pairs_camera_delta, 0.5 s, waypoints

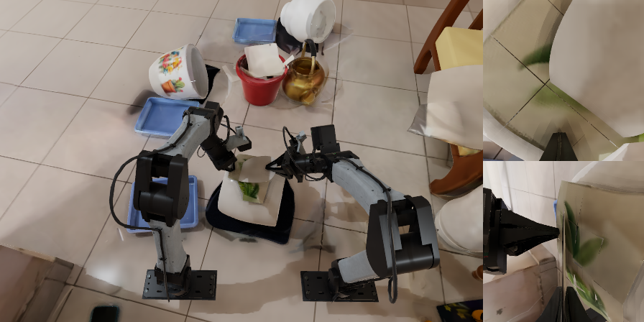R 88 18 832, -83 9 55, 50 56 66, 4. L -32 24 892, 42 56 72, 42 58 -70, 0. Camera 1008, -2 -52 -85

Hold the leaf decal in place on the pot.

R: position x=+1 y=+1 z=+4 rotation rx=-1.0 ry=+1.0 rz=-0.1 grip=-4 | L: position x=+4 y=+4 z=+3 rotation rx=-0.2 ry=+0.5 rz=+0.7
